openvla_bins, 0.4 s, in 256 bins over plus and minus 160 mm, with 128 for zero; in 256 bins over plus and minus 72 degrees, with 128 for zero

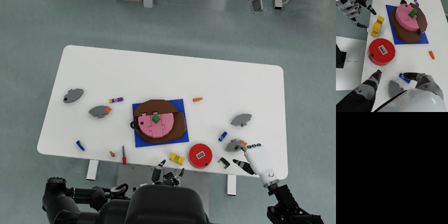R 260 165 1058, -63 -6 78, 10 -100 0, 37, tips 15 124 189, 17 178 205, -4 127 155, -24 136 149, -45 144 144. L 22 222 1151, 40 -76 51, 91 40 -12, 75, tips -1 88 200, -2 193 212, 23 124 157, 41 135 149, 59 146 140. Camera 1223, 2 -34 -94

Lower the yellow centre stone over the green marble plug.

128 128 128 128 128 128 110 128 128 128 128 128 128 128 128 128 128 128 128 128 128 128 132 121 133 128 128 128 209 128 128 128 128 128 128 128 128 128 128 128 128 128 128 128
